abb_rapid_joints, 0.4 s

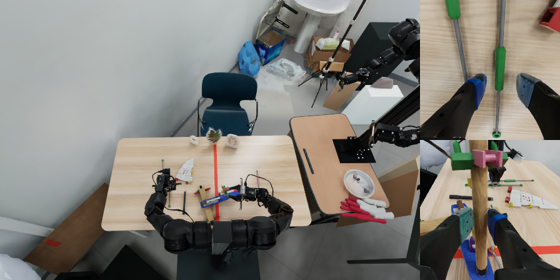R joints 30 41 -73 54 5 34 67, 246 -61 148, 13 99 -6, 99 -13 8, 13. L joints -39 -34 51 42 -59 4 57, 322 268 17, 10 1 -100, 5 -100 0, 32. Camera -97 46 1329, 49 -3 -87, -4 -100 1
T_ROB_R: MoveAbsJ [30.0,40.7,-73.2,54.3,4.6,33.9,66.9], vmax, fine, tool0;
T_ROB_R: g_MoveTo 13.2;
T_ROB_L: MoveAbsJ [-38.6,-34.0,50.7,42.4,-58.8,4.1,57.1], vmax, fine, tool0;
T_ROB_L: g_MoveTo 32.2;

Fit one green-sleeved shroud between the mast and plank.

T_ROB_R: g_MoveTo 0.0;
T_ROB_L: MoveAbsJ [-39.1,-32.7,50.9,39.8,-58.5,3.2,55.9], vmax, fine, tool0;
T_ROB_L: g_MoveTo 27.2;
